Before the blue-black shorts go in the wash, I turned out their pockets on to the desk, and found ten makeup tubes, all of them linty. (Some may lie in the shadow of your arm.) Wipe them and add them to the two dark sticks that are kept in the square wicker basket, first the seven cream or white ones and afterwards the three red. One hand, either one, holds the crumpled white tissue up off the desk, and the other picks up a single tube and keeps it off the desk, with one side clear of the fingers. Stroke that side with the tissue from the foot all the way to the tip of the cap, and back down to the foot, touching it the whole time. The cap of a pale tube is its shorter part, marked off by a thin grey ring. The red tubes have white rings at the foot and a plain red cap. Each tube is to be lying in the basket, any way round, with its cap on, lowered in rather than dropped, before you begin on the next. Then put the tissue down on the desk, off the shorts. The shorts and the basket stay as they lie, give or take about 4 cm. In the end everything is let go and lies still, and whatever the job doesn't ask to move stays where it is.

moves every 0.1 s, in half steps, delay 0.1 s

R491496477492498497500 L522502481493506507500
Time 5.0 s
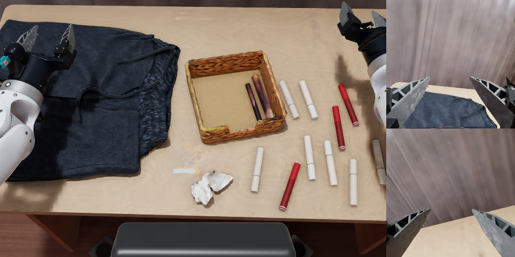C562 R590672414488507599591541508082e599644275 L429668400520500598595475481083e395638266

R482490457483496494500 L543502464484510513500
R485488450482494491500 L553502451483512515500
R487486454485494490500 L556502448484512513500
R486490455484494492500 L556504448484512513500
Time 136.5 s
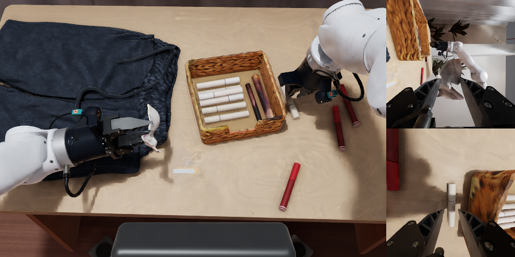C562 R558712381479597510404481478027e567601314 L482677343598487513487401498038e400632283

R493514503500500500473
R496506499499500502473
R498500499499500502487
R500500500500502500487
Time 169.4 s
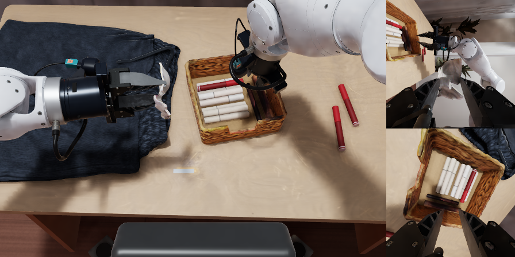C562 R534693380493598518448481583027e560581312 L490648344599509512509400501038e389609276

R564500479496474495500
R560500482496480495500
R555500481497478498500e538494489
R565500478497474498500e544494488
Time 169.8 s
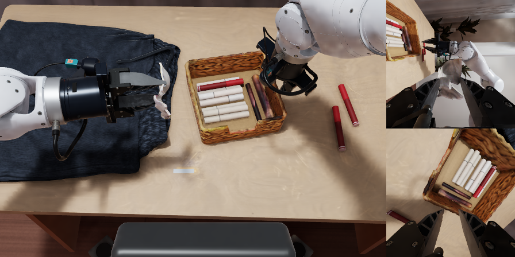C562 R546694376493599514433485573027e565579310 L490648344599509512509400501038e389609276

R556500480497480498500
R557500482498480496500
R562502478497474498500
R558502481497478498500
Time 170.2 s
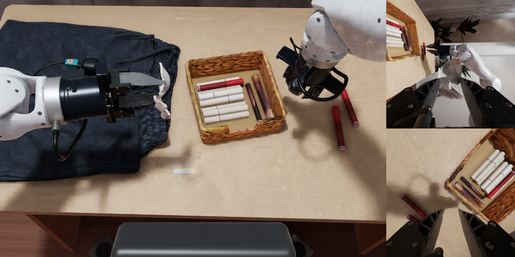C562 R558694371493599510420489559027e571578309 L490648344599509512509400501038e389609276

R558502481498478496500
R562504478498472496500
R554504480497480498500
R548510481495478497500
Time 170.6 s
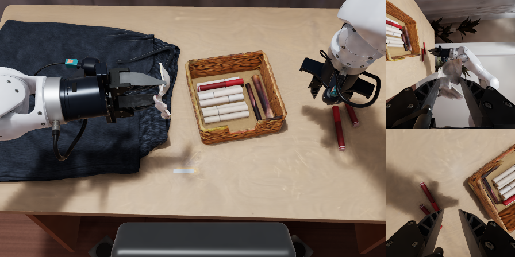C562 R570695367495600507410492543027e576578307 L490648344599509512509400501038e389609276

R549514484496470495500
R535512487497482498500e523514494
R525516490497482498500e519516496
R522518493497474498500
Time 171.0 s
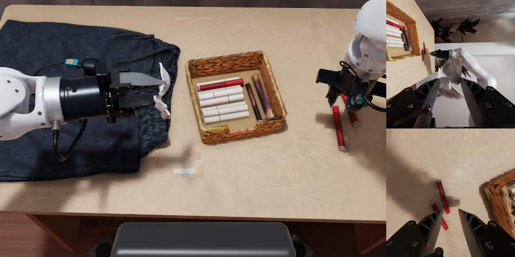C562 R578697364497600503404496528027e579579306 L490648344599509512509400501038e389609276

R518518490497480498500
R513516494498484499500
R508516495498484499500
R505516496498486499500
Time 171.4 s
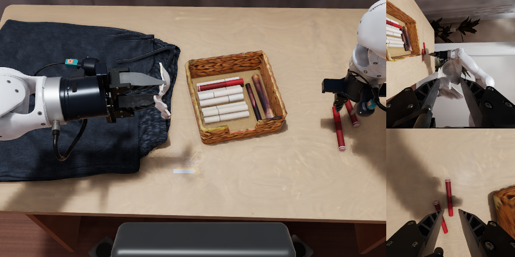C562 R582701363499600501401499510027e581583306 L490648344599509512509400501038e389609276

R504514498498488499500
R501512498
R499514497
R498514499
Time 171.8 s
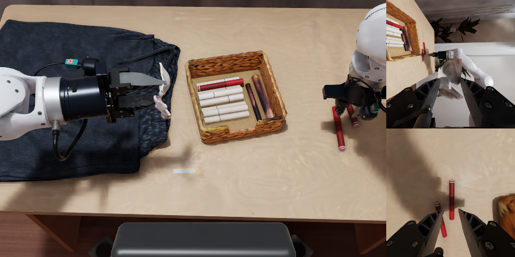C562 R583703363500600500400500504027e581585307 L490648344599509512509400501038e389609276

R499510502e488506507
R498504503e490502505
hold
hold
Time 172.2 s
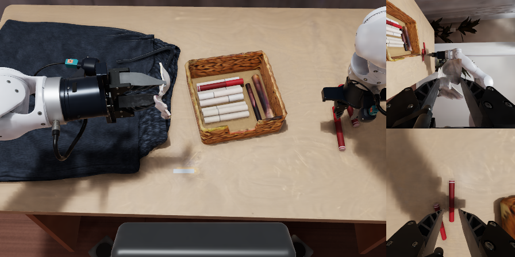C562 R583705363500600500400500504027e580586308 L490648344599509512509400501038e389609276

hold
R498524499
R498548499
R497554493
R498544496
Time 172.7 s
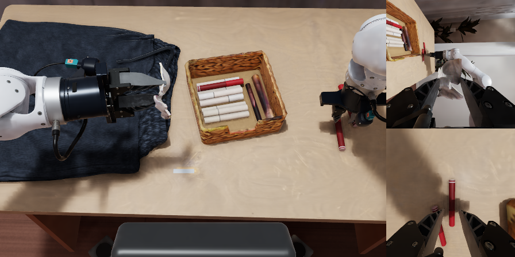C562 R584711363500600500400500504027e579589309 L490648344599509512509400501038e389609276

R498524499499500502472
R498508499499500502472
R500500500500500500487
R498500499500500500488
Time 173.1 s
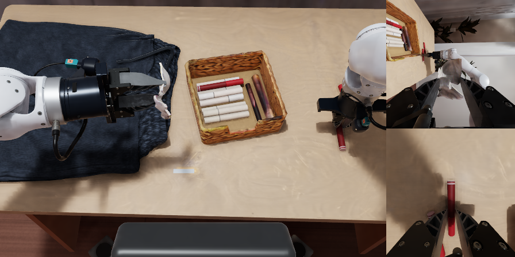C562 R583715362500600500400500504013e579593309 L490648344599509512509400501038e389609276

R498500499500500500488
R498500499500500500488
R497470501498506506490
R496442499497512512490
R486428503498518518490
R472430499497520522490
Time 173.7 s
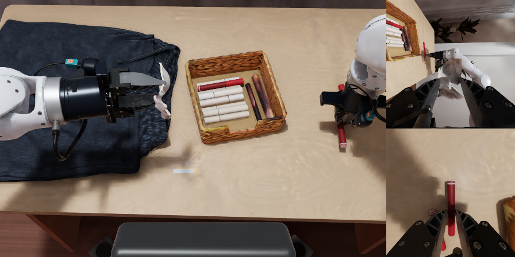C562 R582708362494600498401494510013e580589308 L490648344599509512509400501038e389609276

R478452497499514516490
R470458495497516515490
R453456488493520522490
R466464494496514517490
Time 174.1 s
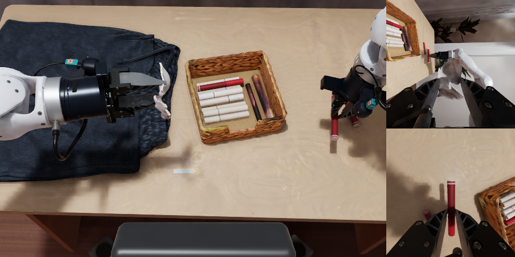C562 R575698360479598497405481523013e584583305 L490648344599509512509400501038e389609276

R464468493495514516490
R447464487491518521490
R459470493495514516490
R459474490493514514490 Le501490506
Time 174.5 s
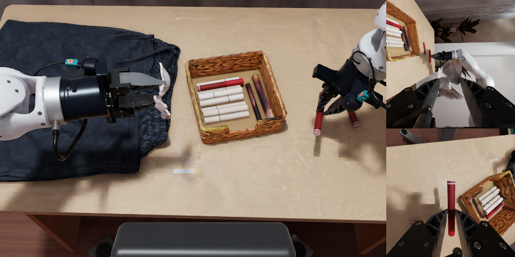C562 R565691359466594496411469535013e584579303 L490648344599509512509400501038e389609276

R447470487490518520490 Le501488506
R457476489490512515490
R457478489490510515490
R444474487488516518490
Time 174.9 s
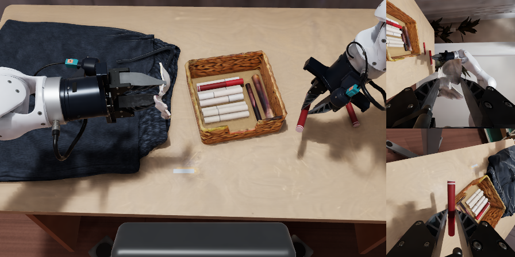C562 R555686356454588494420462547013e584577303 L490648344599509512509400501038e389608277

R457480489491512513490
R456478488490510515490e517502492
R442472486487514520490e523506491
R453478491491512518490
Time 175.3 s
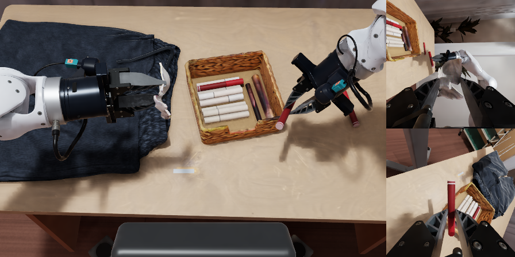C562 R546682354445583492429458556013e583576302 L490648344599509512509400501038e389608277

R456482488487512516490
R442476486484516521490
R457482486488508514490e525516490
R459482485486508515490e535524490
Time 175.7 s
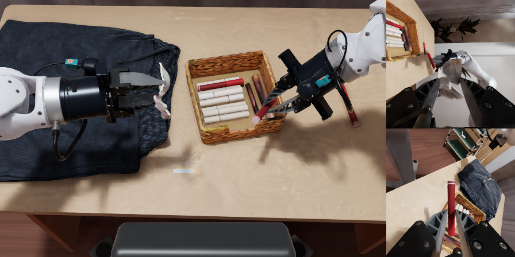C562 R534677352432573491442454568013e584576302 L490648344599509512509400501038e389608277

R444472490481518526490
R443476484478516526490
R449480486476514525490e524536496
R454482487475514524490e530546494 L513500502
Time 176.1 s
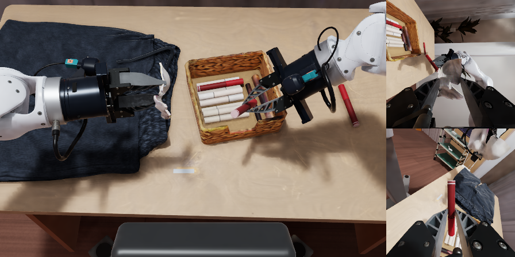C562 R522671349420559490457457579013e588581301 L490648344599509512509400501038e389608277

R461482491475516527490 L524500504
R467486493476512525490 L528502501
R469488492475510524490 L525502502
R471490493475510524490e519558496 L523502501
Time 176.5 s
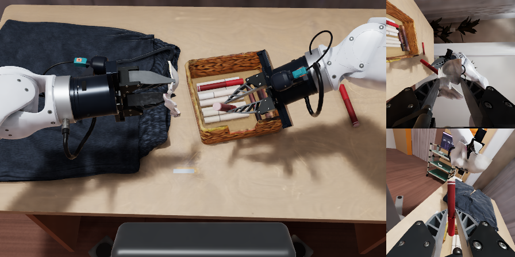C562 R514667347410541489473466590013e592589301 L494648344599508513508400501038e390608279

R474492492475508524490e522566493 L521502501
R491496499482506517490 L512500500
R492500497483504515490 L509500501
R486492500479506517490 L511502502
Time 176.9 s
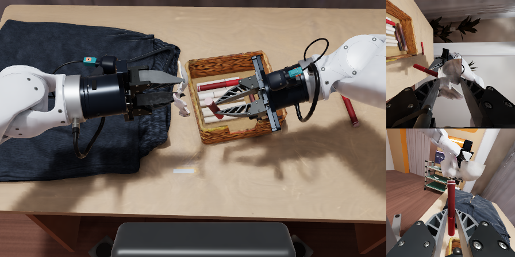C562 R509665346404526487481477596013e594598301 L497648345599508512508400501038e391609281

R489500495484504513490 L509500501
R491500496484502513490e507542493 L509500501e505492508
R489496498482502517490e504550493 L511500502e503492509
R493498500482506517490 L510500499
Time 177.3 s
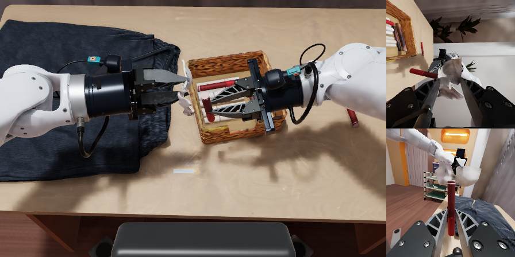C562 R506663345402513486485488598013e594605301 L499648345599509513509400501038e392608283

R492500497481502514490 L507502500
R489496498480500516490 L509502501
R491500499488500511490 L506502502
R497504498
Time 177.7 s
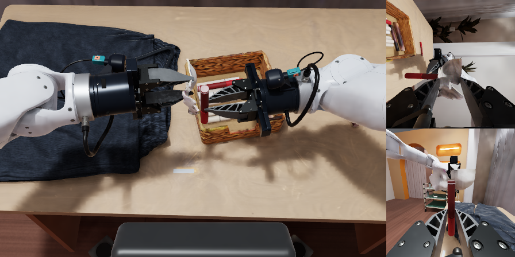C562 R505662345401501487487498599013e594611301 L501647345599508513508400501038e393608284

hold
hold
hold
L500512500
L498522499
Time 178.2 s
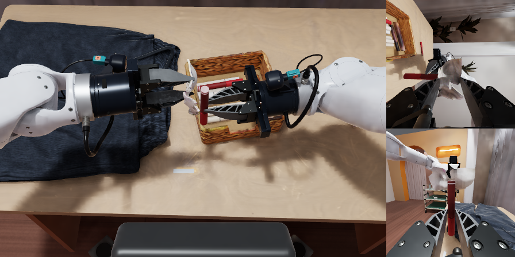C562 R505663345401500487487500599013e593613301 L501648345599509512509400501038e393608284

L497542498
L497560498
L498574499
L499580497
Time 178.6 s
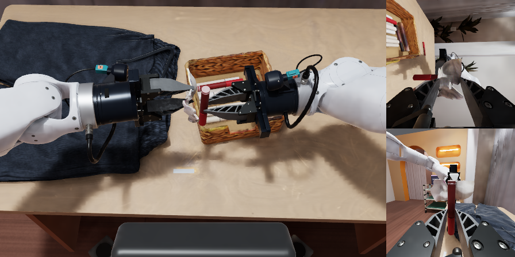C562 R504663345401499487487500599013e593613301 L501656345599508513508400500038e395611286

L499556497
L499556497
L499568497
L499576494498500499490
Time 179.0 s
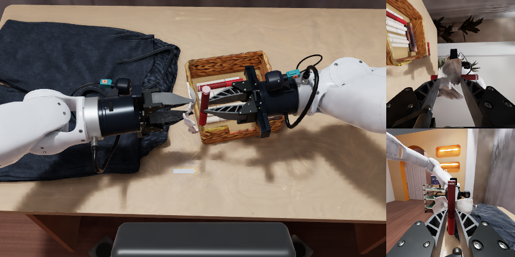C562 R505663345401500487487500599013e593613301 L500665346599507513507400500038e397615289

R497496501 L498570492499502494490
R497496501 L500554493500502486490
R497496501 L502540494499500480490
R499496502 L502516497499500480490e525546502
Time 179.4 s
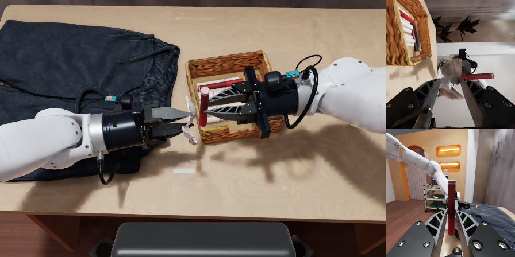C562 R505663345401500487487500599013e593613301 L500676346599500512500400499038e403624292

L501496498502500482490e517534497
L498468499502500489490
L498446499
L497420501
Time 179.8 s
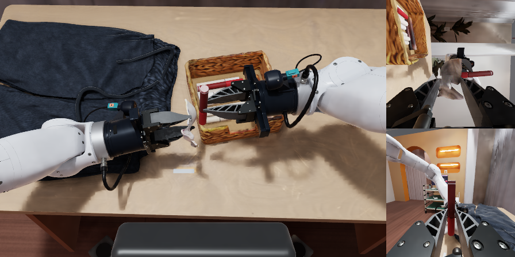C562 R504662345401499487487500599013e593613301 L500675345599489512489401499038e405628291

L498408503
R501504498 L498404503
R501504498 L498406503
R502506497 L501420503501500503490
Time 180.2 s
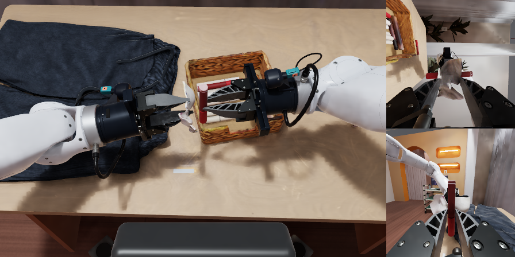C562 R504662346401499487487500599013e593613301 L500662345599489512489401500038e399621289

R502506497 L502432501500500512490
R502506497 L503450499500500519490
R501504498 L504462501500500522490
L504476501500500519490
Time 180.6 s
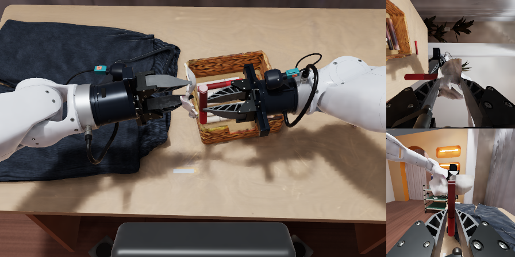C562 R504662345401499487487500599013e593613301 L500650345599498513498400501038e394613285

L503484499502500516490
L501490498502500508490
L500492500
hold
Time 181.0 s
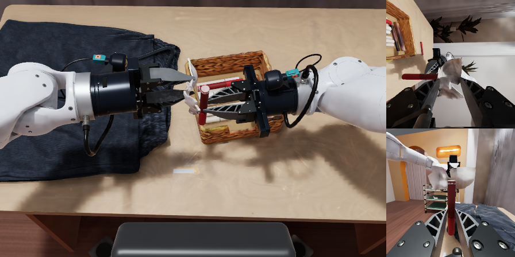C562 R504662345401499487487500599013e593612301 L501647345599509513509400501038e392609283

L500498500
L500500500
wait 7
R518500512503502488490 L481500497
R538502522504502476490 L460502495
R541496539508502469490 L452504497
R533500548509500465490 L455506499
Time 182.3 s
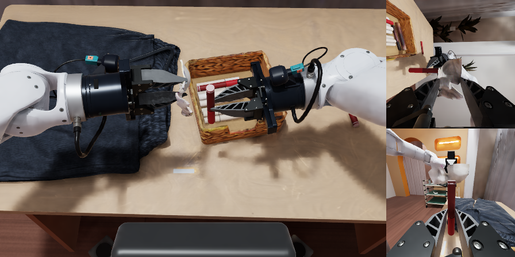C562 R508664346401508487487501599013e594609300 L498647344599509512509400501038e391609281

R526498555509500465490 L462508499
R518500557510500466490 L467508500
R511502557511500464490 L480506501
R508502558510500463490 L491506503
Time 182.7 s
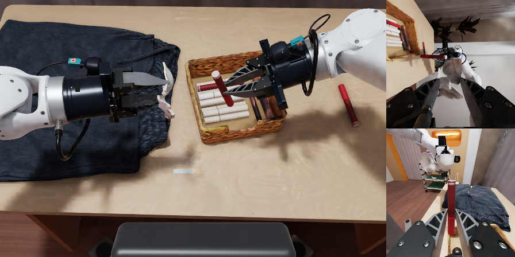C562 R514666357408537489487499599013e591600303 L491647343599509512509400500038e389608277

R505508554509500465490 L496504499
R504514553509500465490e462482521 L497504501
R502526544509500465490 L497504501
R499530542509500465490 L497504501
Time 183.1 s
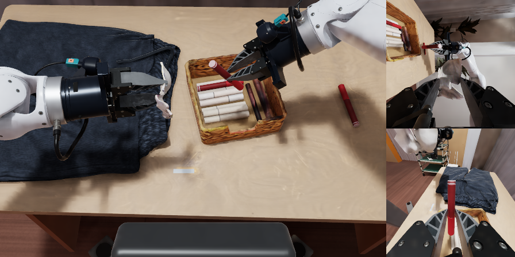C562 R516670368421561492487497599013e584595307 L490647344599509513509400501038e389608277

R501540532507498464490
R499542528509498465490
R497546522509500465490
R498546518507500464490
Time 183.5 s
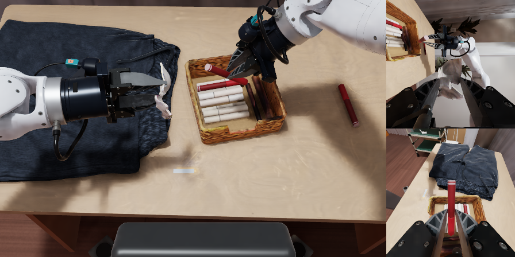C562 R517680374440580495487495599013e575594311 L490648344599509513509400501038e389608277

R497546512507498464490
R495548511507498464490
R495548508507498464490
R495550508509498465490
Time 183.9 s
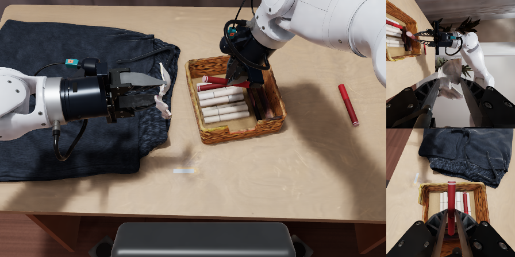C562 R518690377463593500486494599013e565593314 L490648344599509513509400501038e389608277

R495550504507498464490
R494548501507498464490
R492542502506498468490 Le503490507
R493536500503498473490 Le503490507
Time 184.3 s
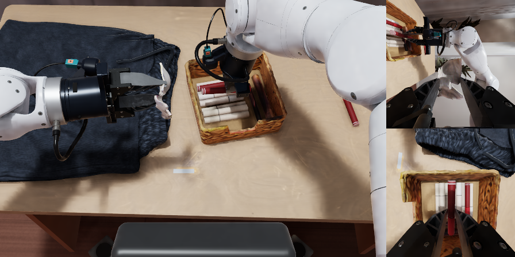C562 R519699378486599505484493599013e554595315 L490648344599509513509400501038e389608277

R494522501503498485490
R494518501
R501518503
R499516502
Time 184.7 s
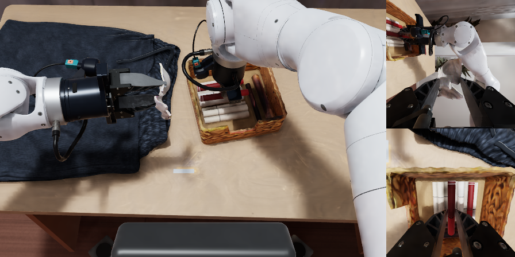C562 R518704378498600506483493598013e547598315 L490648344599509513509400501038e389607277

R497514501
R499514502
R499514502
R499514502
